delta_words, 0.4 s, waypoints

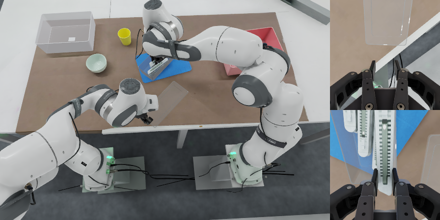R -69 890 635, -4 100 -2, 73 1 -68, 23. L -129 936 322, 0 100 0, 77 0 -63, 41. Camera 1026, -2 93 37, 100 2 0

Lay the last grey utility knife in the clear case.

R left 23 down 34 away 13 tipaway 1 cw 6 tipright 2 close 23 L right 0 open 1
